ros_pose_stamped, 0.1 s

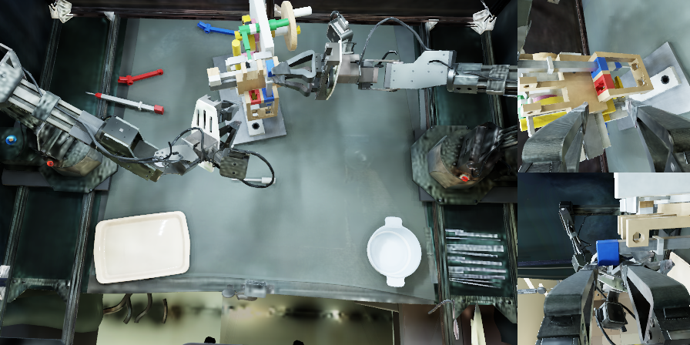R 74 -21 310, 0 100 1, 0 1 -100, 21. L 29 56 226, 65 -58 -50, -54 11 -83, 39. Camera -303 -5 972, 27 2 -96, 4 -100 -1
right_pose: {position: {x: 0.0744, y: -0.0208, z: 0.3104}, orientation: {x: -0.703, y: 0.002, z: 0.000, w: 0.711}}
right_gripper: {position: 0.0213}
left_pose: {position: {x: 0.0291, y: 0.0559, z: 0.2260}, orientation: {x: -0.463, y: 0.731, z: -0.483, w: 0.138}}
left_gripper: {position: 0.0386}

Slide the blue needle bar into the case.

right_pose: {position: {x: 0.0748, y: -0.0208, z: 0.2924}, orientation: {x: -0.703, y: 0.004, z: 0.000, w: 0.711}}
right_gripper: {position: 0.0000}
left_gripper: {position: 0.0375}
